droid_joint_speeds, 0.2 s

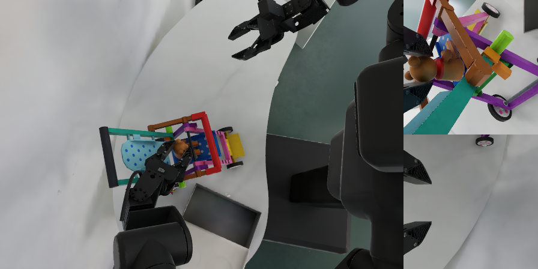R joints -63 -119 95 -150 -74 15 -17, 332 -327 210, 70 19 -69, 37 -92 12, 58. L joints 57 143 37 -103 -107 6 41, 417 39 242, -14 -69 -71, 98 -21 1, 40. Camera 329 160 963, 5 -23 -97, -98 -21 0

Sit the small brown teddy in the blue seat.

[0.00, 0.00, 0.00, 0.00, 0.00, 0.00, 0.00, 0.46, 0.02, 0.01, 0.01, 0.02, 0.02, -0.01, 0.02, 1.00]
